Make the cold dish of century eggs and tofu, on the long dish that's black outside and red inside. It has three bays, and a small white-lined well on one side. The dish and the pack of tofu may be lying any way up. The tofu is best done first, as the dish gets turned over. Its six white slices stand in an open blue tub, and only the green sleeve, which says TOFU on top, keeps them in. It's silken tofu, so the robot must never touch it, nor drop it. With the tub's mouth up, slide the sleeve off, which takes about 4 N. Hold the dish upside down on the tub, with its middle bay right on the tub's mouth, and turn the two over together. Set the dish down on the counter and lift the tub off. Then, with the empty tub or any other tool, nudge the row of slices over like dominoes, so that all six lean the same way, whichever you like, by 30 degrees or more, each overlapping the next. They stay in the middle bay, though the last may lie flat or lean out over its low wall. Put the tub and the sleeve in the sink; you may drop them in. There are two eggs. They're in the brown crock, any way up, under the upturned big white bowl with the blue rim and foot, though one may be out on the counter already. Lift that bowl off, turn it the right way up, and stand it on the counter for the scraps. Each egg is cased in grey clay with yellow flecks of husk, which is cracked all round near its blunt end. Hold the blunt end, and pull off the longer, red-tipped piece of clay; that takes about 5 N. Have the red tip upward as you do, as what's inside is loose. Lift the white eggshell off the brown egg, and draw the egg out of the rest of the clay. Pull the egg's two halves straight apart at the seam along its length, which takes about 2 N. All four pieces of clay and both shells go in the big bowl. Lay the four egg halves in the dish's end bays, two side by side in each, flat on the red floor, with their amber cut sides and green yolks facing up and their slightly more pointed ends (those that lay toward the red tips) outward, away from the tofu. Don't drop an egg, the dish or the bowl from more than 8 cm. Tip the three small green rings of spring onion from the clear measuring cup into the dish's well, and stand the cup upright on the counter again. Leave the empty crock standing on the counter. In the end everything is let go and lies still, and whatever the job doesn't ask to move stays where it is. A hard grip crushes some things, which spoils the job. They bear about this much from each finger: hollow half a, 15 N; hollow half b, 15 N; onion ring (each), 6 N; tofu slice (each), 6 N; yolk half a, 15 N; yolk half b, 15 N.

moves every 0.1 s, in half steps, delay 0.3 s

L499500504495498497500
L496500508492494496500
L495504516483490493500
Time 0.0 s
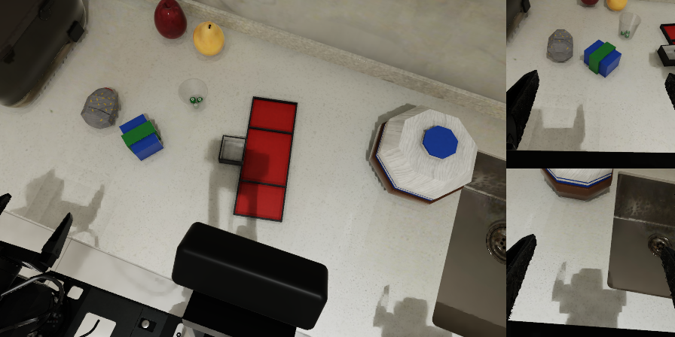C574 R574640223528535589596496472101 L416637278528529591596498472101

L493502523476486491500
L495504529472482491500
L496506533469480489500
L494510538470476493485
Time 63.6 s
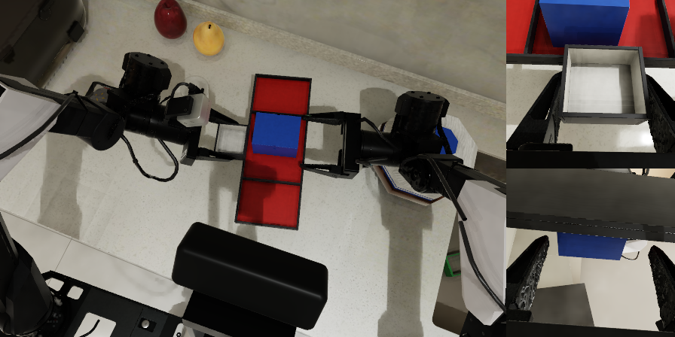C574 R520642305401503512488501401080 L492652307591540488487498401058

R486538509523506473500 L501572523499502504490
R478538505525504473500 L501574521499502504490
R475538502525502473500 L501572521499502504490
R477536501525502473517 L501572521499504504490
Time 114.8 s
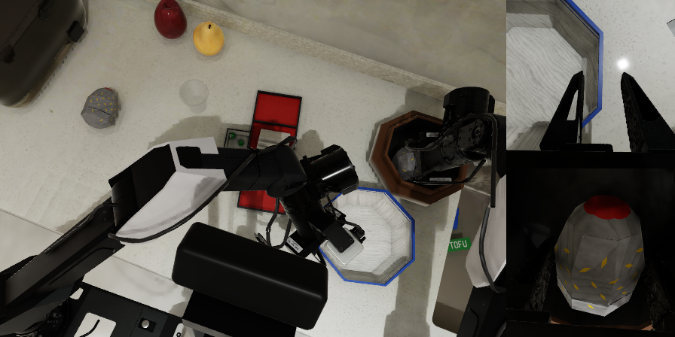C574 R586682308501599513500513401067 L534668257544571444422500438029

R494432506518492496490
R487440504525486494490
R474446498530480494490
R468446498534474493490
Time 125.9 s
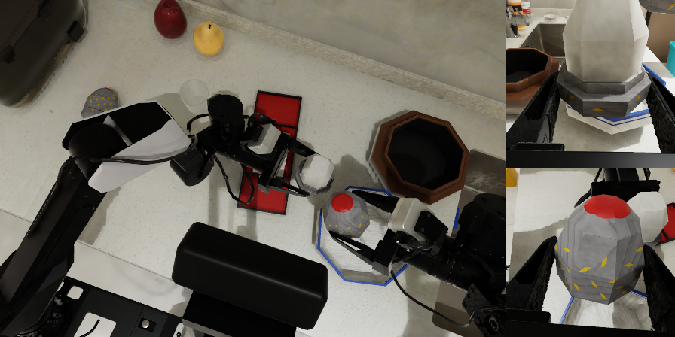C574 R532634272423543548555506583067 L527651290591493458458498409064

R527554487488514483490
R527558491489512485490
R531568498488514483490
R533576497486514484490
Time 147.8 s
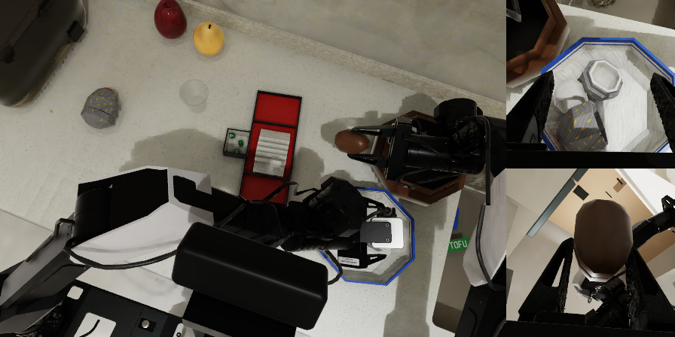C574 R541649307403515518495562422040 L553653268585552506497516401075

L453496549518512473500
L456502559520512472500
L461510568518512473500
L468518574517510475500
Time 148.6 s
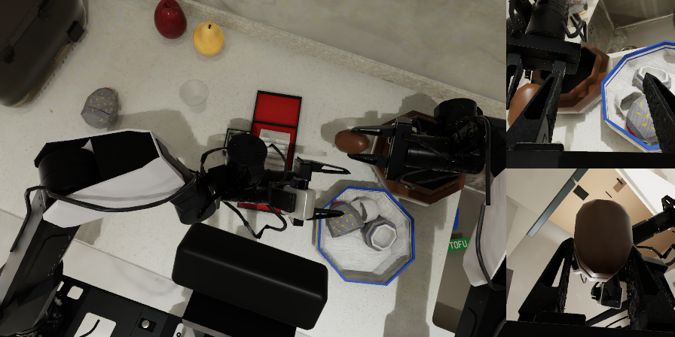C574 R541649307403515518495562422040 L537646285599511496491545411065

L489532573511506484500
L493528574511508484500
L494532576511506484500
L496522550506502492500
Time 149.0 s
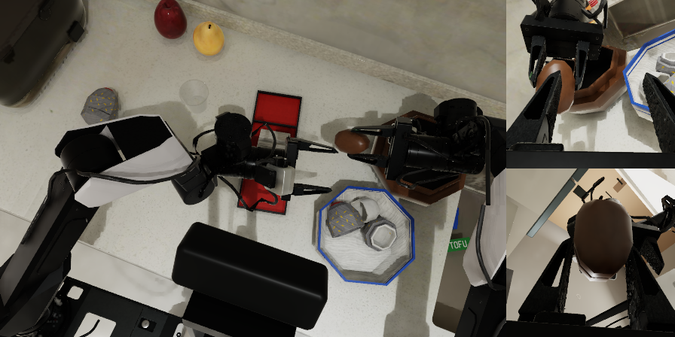C574 R541649307403515518495562422040 L534649295599500489491554416065

L508520537504502494500
L516512535506504492500
L517514532504504492500
L520518516
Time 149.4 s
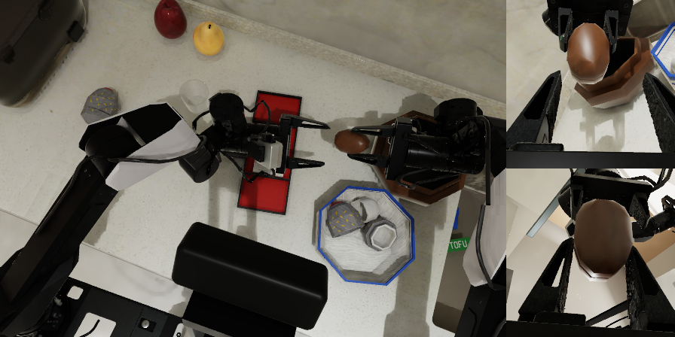C574 R541649307403515518495562422040 L533653307599491486494560420065

L523510505
L522502497
L520500496
L519502494
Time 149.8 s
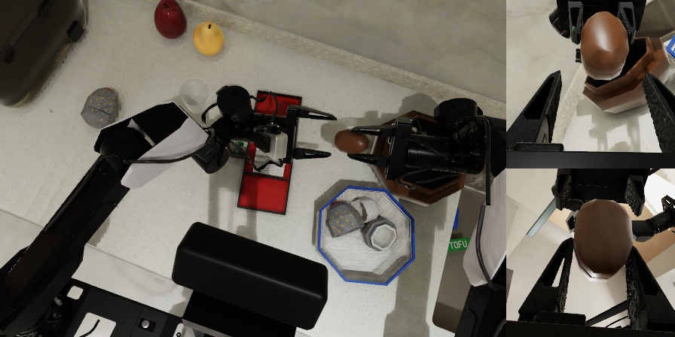C574 R541649307403515518495562422040 L537655312598487484495563422065

L513506496
L513506496
L514506497
L515504495
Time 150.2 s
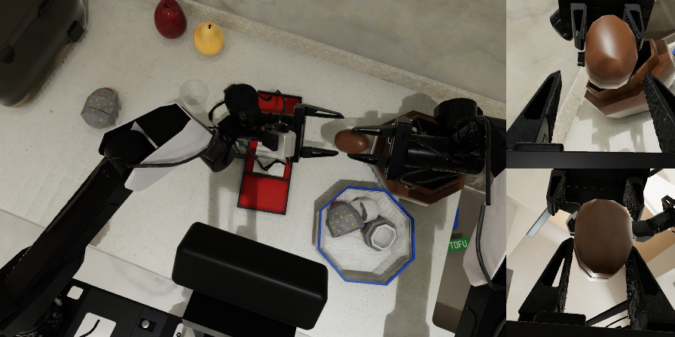C574 R541649307403515518495562422040 L540654312598487484495562422065

L511504494
L505506496
L503506497
L502508499
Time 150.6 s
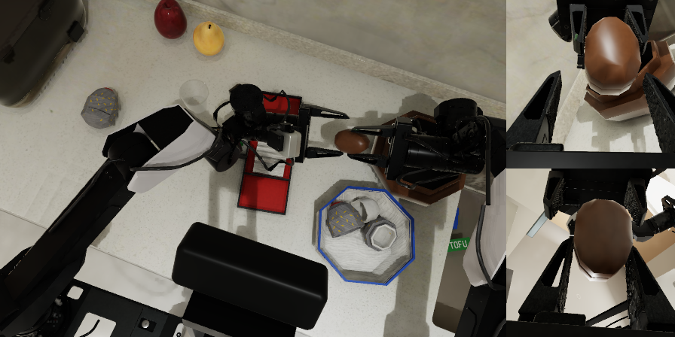C574 R541649307403515518495562422040 L542653311598487484495562422065

L501506497
L501506497
L501506497
L501504497
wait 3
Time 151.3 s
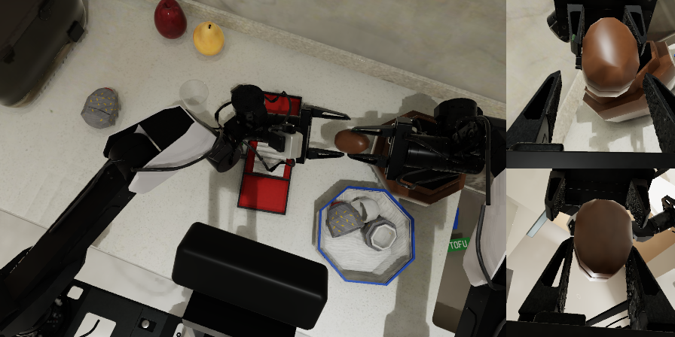C574 R541649307403515518495562422040 L542654311598487483495562422065

L502500499
L506500498501502497500
L507502496
L508502493
L506500494
L503496497
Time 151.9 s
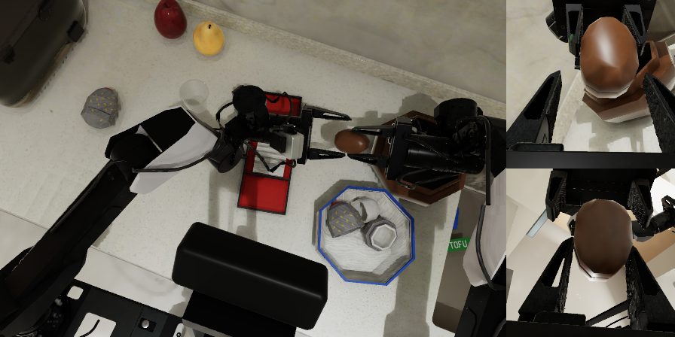C574 R541649307403515518495562422040 L543654311598487483495562422065

L500498500500500500495
L500500500500500500495
L500500500500500500494
L501498502500500500494
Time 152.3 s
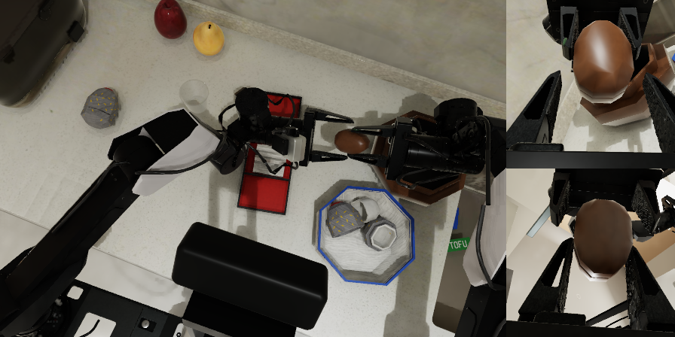C574 R541649307403515518495562422040 L544655310598487483495562422064

L500500500500500500494
L500498500500500500494
L500498500500500500494
L500500500500500500494
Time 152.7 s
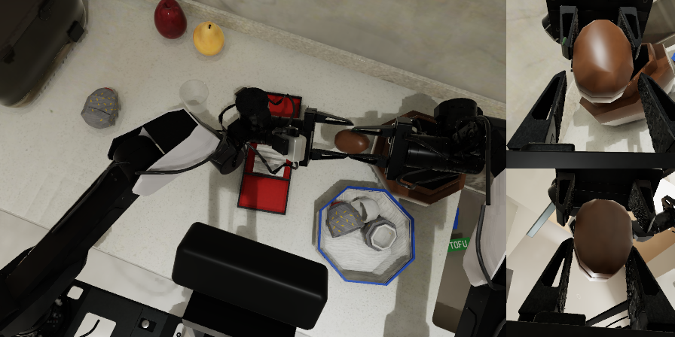C574 R541649307403515518495562422040 L544655310598487482494562422056

L500500500500500500494
L500500500500500500494
L500500500500500500494
L500500500500500500494
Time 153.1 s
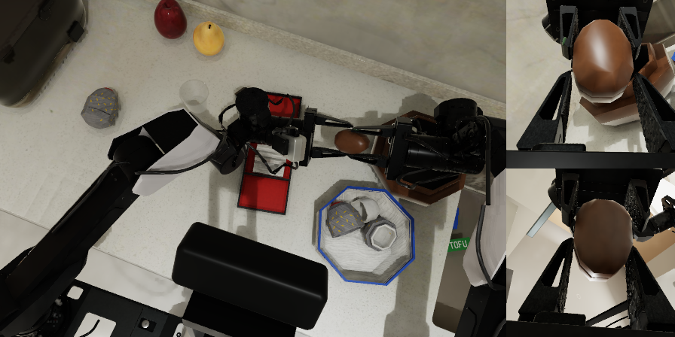C574 R541649307403515518495562422040 L544655310598487482494562422048

L500500500500500500494
L500500500500502500495
L500500500500500500495
L500500500500500500495
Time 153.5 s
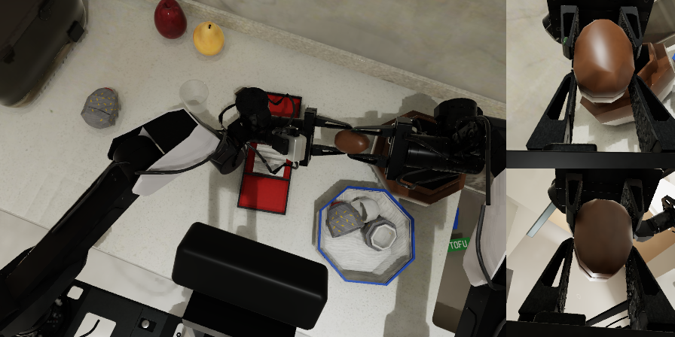C574 R541649307403515518495562422040 L544655310598487483495562422041

L500500500500500500507
hold
hold
hold
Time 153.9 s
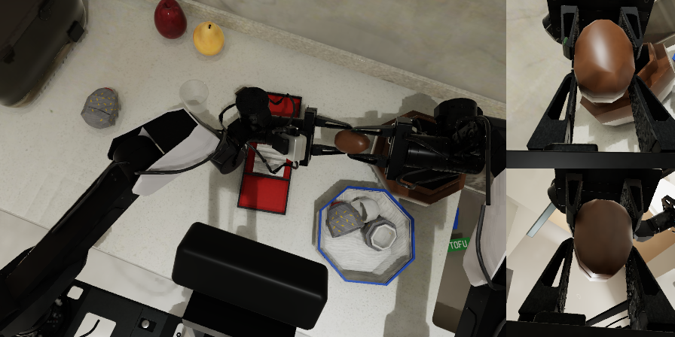C574 R541649307403515518495562422040 L544655310598487483494562422040

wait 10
R499500498 L501502502
R499498496
R494494496 L506506504
R491492492 L508510506
R494486489 L503516509
R499484485 L497514511
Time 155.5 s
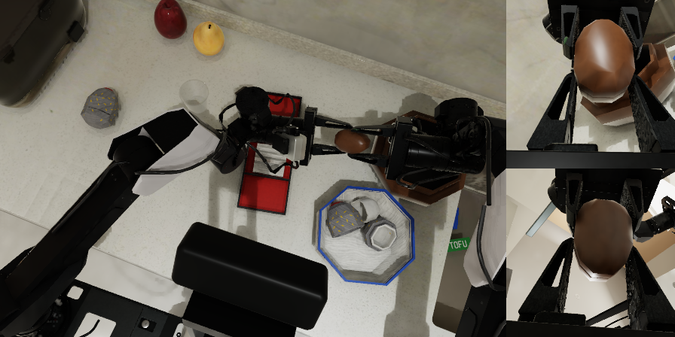C574 R541649307403515518495563422040 L544654310598487483495562422040

R517482482 L485516518
R529482480 L473518522
R535486484501502491500 L475522532491494503500
R533496485505502484500 L482520534485492507500
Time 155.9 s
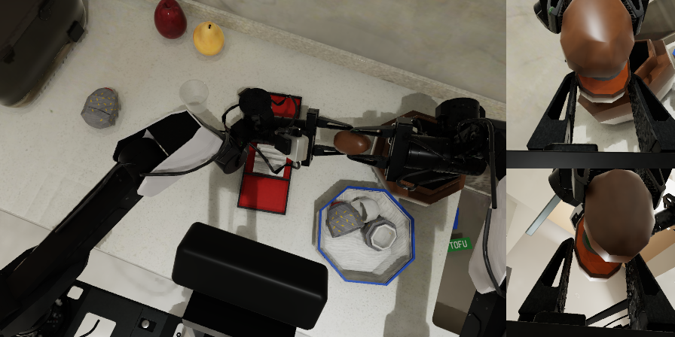C574 R540646304403514517496563423040 L545657310597487482494562422040

R516502484510502473500 L501518534479488511500
R505498484515500468500 L514516535471484514500
R494490483522498465500 L520516534469482515500
R489490485523498467500 L522512533471482514500
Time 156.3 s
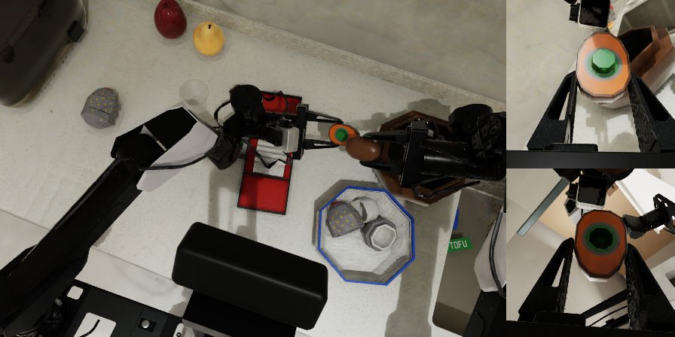C574 R545644301404521517501566425040 L542661316598489486495556417040

R484496482523496467500 L519514532469482515500
R482500483520496466500 L520512527469482515500
R480502484520498466500 L517514526471482514500
R480504484521498468500 L515514527473480513500
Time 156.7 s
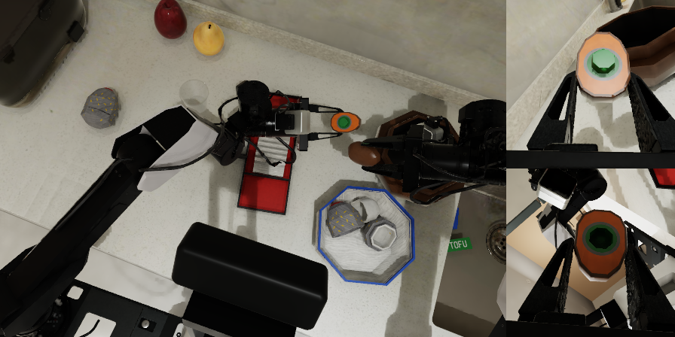C574 R545646299412542521518572434040 L544666324600499501502536407040

R478506484521496468500 L511514526473480513500
R478510484520496466500 L509516522471480514500
R474514485520496466500 L508516523473478513500
R474516485518496466500 L505514522475476513500
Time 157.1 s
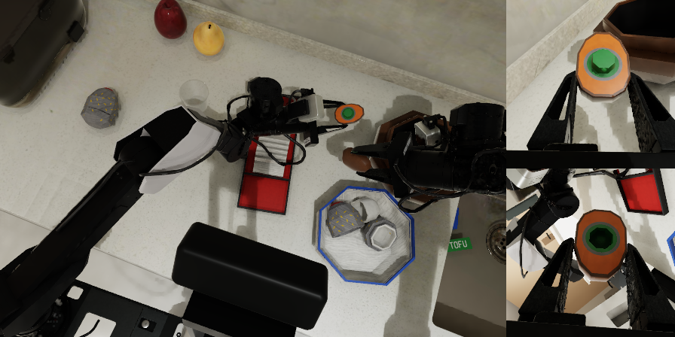C574 R542648297424559527537574444040 L547670330598512515513516402040

R472518486518494466500 L503516520475476513500
R470520487519494468500 L500516519475476513500
R468524485519494468500 L496514518475476515500
R468528485518496466500 L495516516475474515500
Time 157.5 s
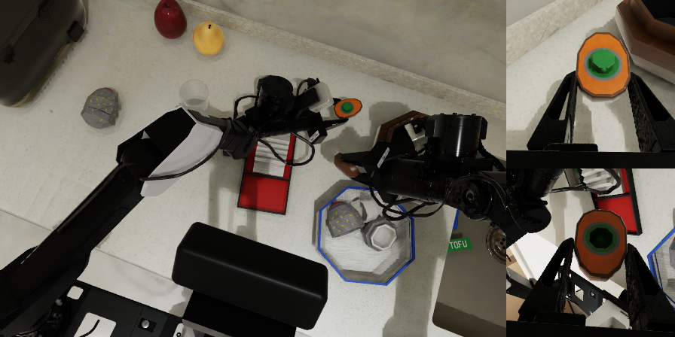C574 R538652296440572535556569454040 L548675334592527527529499404040

R466532486518496466500 L491512516477474514500
R462534487518494466500 L490510514481474513500
R461538485516494467500 L485510511481472513500
R460542486516494467500 L482508510481470513500
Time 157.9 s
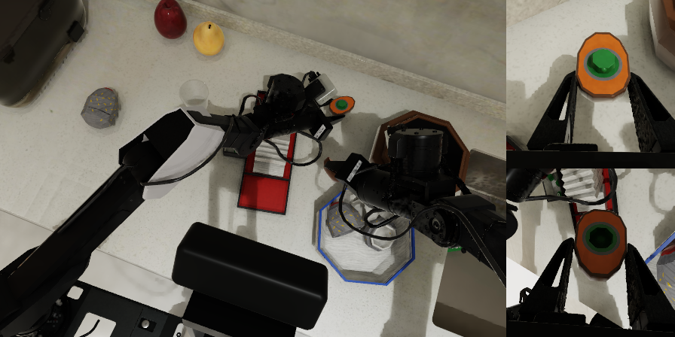C574 R534657295459579545572558464040 L546680338582543537547486413040

R459550484514494466500 L477508508482470515500
R457556485513494464500 L476502510486470515500
R455558485513494464500 L471498508488468515500
R455562485513494464500 L470496506488468515500
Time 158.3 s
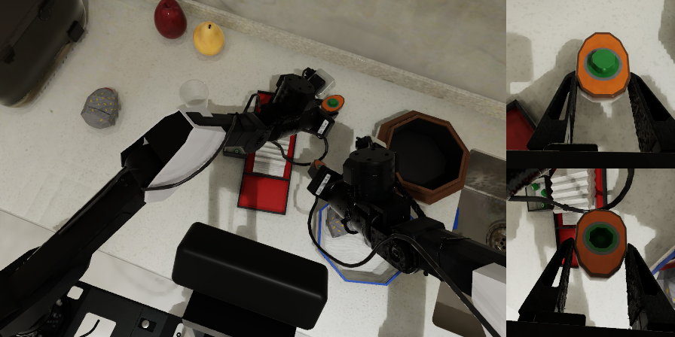C574 R528661295477579557585544472040 L542684341568557546566481427040

R453566484511494465500 L467496503490468514500
R453570484511494463500 L463490504494466513500
R455570485509494465500 L462490500494468515500
R461566485508494472500 L466484501496474514500
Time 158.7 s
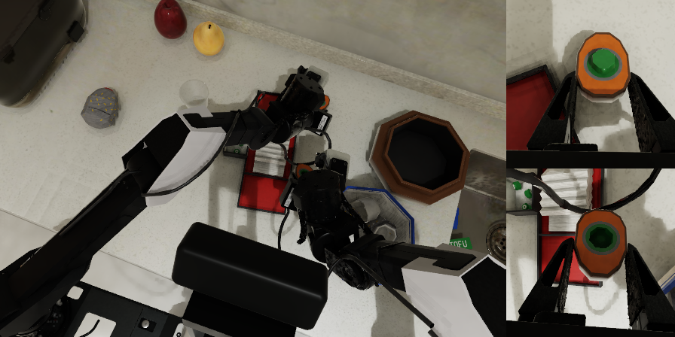C574 R521668294496574567594526478040 L535686342548569554583484447040

R472556486503496478500 L475482502499480509500
R483544487501496485500 L477488501500482506500
R489530491499498490500 L478490499502484506500
R494520494499500492500 L482488497502488506500
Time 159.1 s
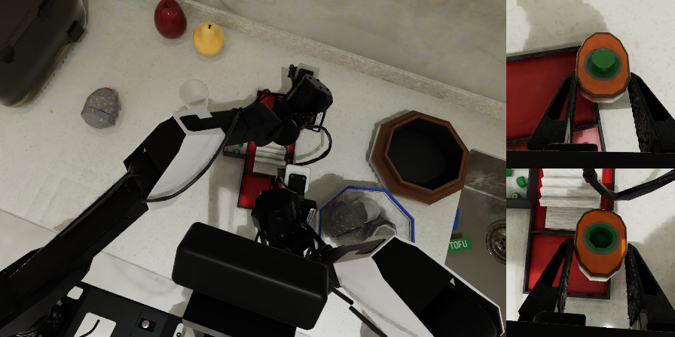C574 R514677294509566574598508481040 L527685343528575560594492466040

R494514496500500494500 L487486498501490504500
R495512497503498495500 L487488500501490504500
R499512496 L492490503501494502500
R501512496 L494492500501494502500
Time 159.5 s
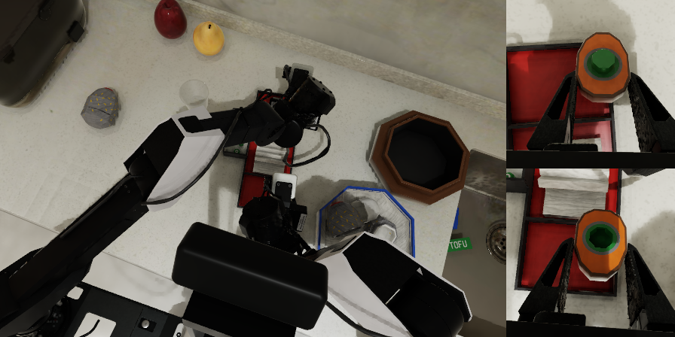C574 R512681293512565575598502482040 L523684342518576563597497476040

R503510495 L489492499501492504500
R503508495 L489492499501492504500
R503506495 L496494499
R503506495
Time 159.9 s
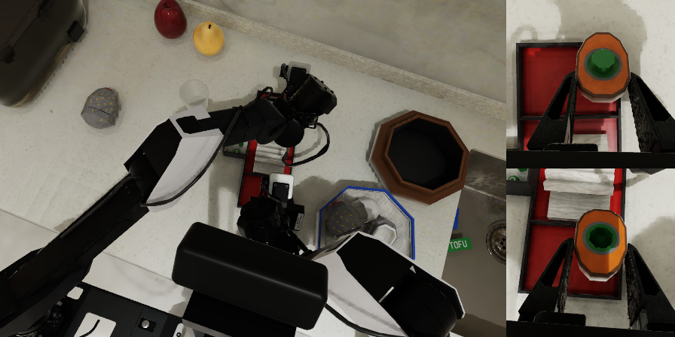C574 R511681293512564576598502482040 L520682343513576564598499481040

R503506495
R501506497
hold
hold
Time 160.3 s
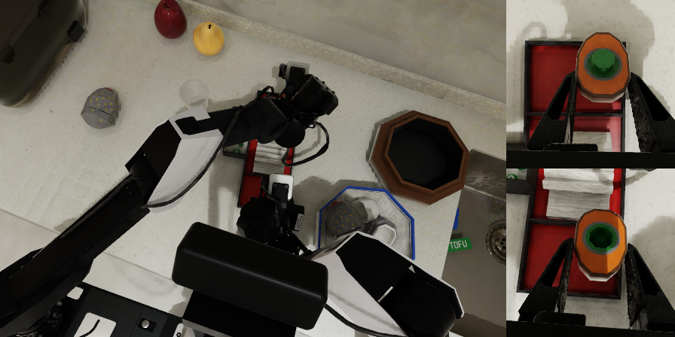C574 R511681293512564576598502483040 L519682342511576564599501483040

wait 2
R500504500 L500506500
R502508499 L502510499502500499500
R501520497 L501520497504498501500
R501528496502498499500 L501528496
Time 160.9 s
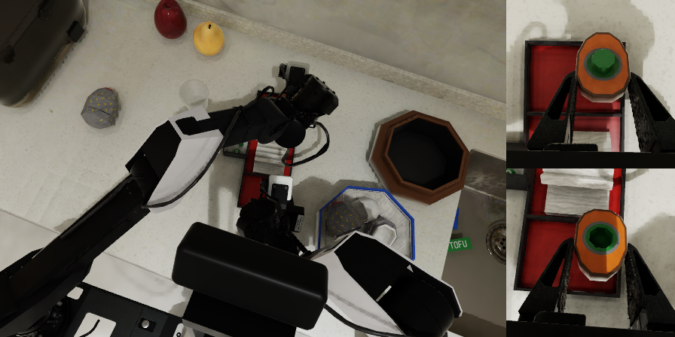C574 R511682293513564576598501483040 L519682342511576565599501483040

R503532495 L501526497503500501500
R504534494 L501526497
R506524498 L500518500
R504516499 L500510500
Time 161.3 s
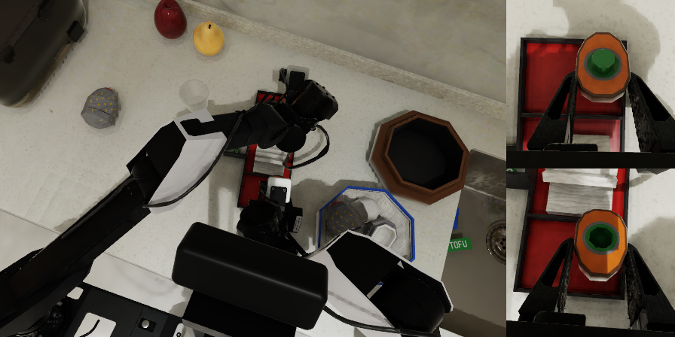C574 R510684293512563577599502483040 L520685342510574566599501485040

R504510501498500501514 L499506503501500502514
R504506501500500500507 L499504503501500502507
R504502501 L498502501
R504502499 L498500501
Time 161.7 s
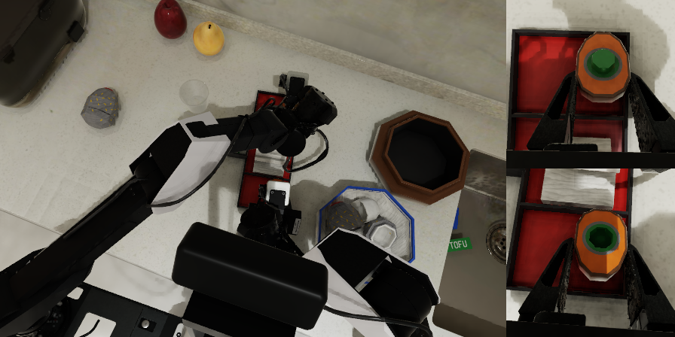C574 R510688292512563577599501484042 L520688342509574566599501485042

R503496495 L499492498
R501490491 L498486494
R503478489 L499472490
R498464488 L499460490
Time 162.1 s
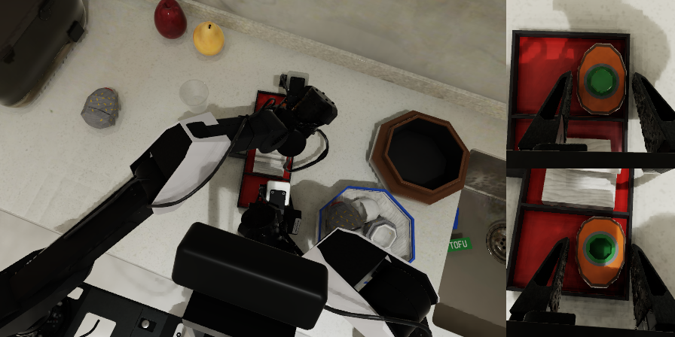C574 R510688292512563577599501484047 L520688342509574567599501485048

R496448489 L494450489
R497438491 L488444489
R498446494 L463454489494502500500
R499458496 L440466491490502501500
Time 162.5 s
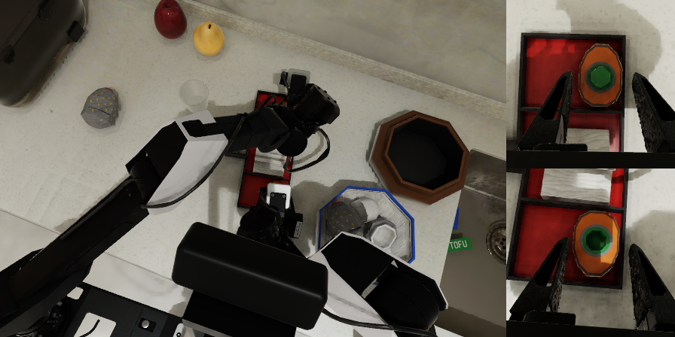C574 R511685290513564576599499484047 L519682341509574567599502484048

R499476498 L448478496492500501500
R499488498 L442488503490498501500
R500494500 L434500499488500502500
L417502498487500504500
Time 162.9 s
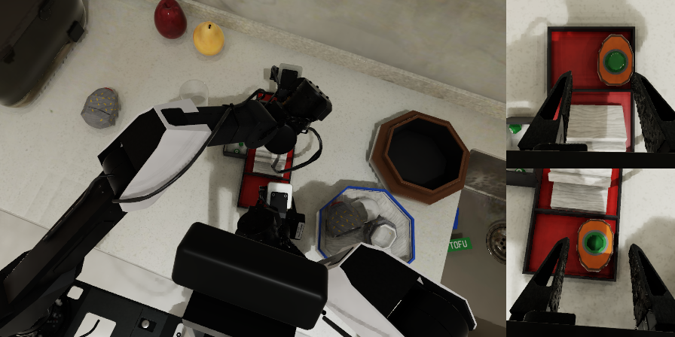C574 R510677289512563577599500484047 L514676337510576564598502482048

L442496503492500501500
L442494503492500501500
L434498499490502501500
L421500497487500504500
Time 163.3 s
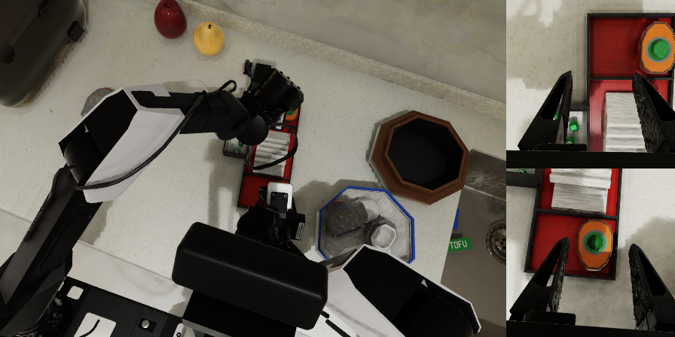C574 R510676288512563577599500484047 L500675337508582557598502482048

L440496503492498501500
L442496503492500501535
L432500499488502502535
L420498499486500503522
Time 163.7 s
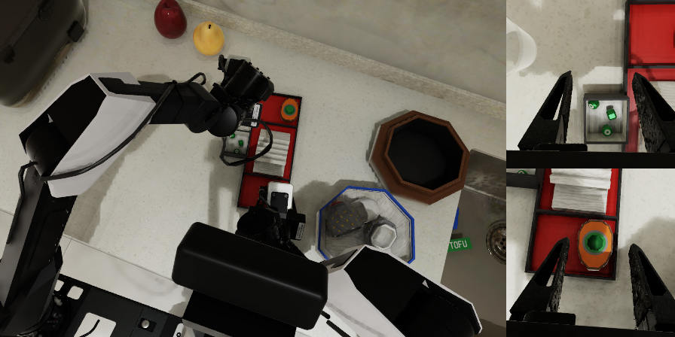C574 R510676288512563577599500484047 L489675337508586551598502481048

L439496501492498503500
L441496501492498503500
L434500497488502502500
L422500494486502503500
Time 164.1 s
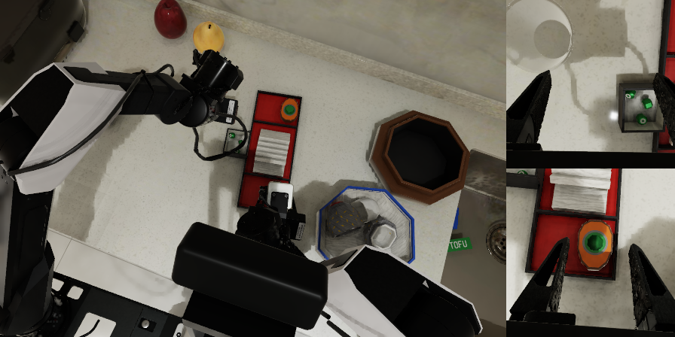C574 R510676288512563577599501484047 L478675337508589545598501480081

L439498499492498503500
L441498499491498503500
L432500497488500502500
L418500496486500503500
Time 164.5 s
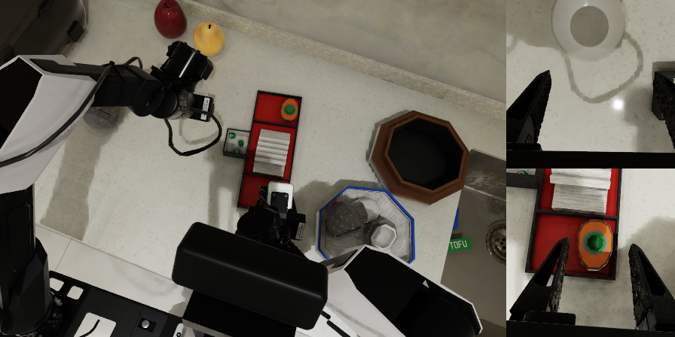C574 R510676288512563577599501484047 L465674337507592539598502479081

L441498499491498503500
L442498498491498503500
L433500495488500502500
L419498498488498502500
